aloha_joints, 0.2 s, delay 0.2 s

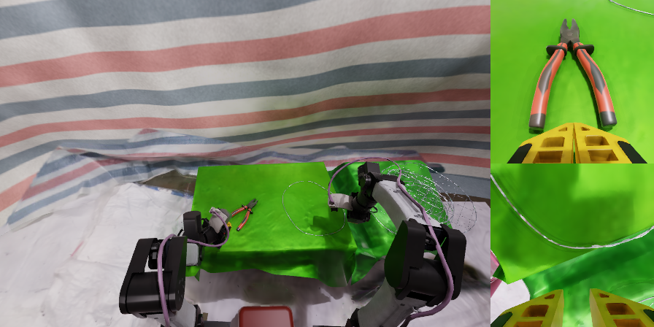R joints -11 103 80 -57 1 -87, 363 -301 78, 16 -5 -99, 96 -23 17, 18. L joints 5 93 23 31 38 27, 338 158 22, 66 -56 -50, -65 -76 1, 0. Camera -54 67 790, 68 3 -73, 4 -100 -1
[0.092, 1.625, 0.398, 0.536, 0.667, 0.465, 0.00, -0.185, 1.805, 1.392, -0.989, 0.013, -1.521, 0.19]

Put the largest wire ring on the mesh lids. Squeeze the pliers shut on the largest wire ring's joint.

[0.079, 1.667, 0.398, 0.616, 0.647, 0.450, 0.00, -0.025, 1.750, 1.280, -0.905, 0.010, -1.534, 0.19]
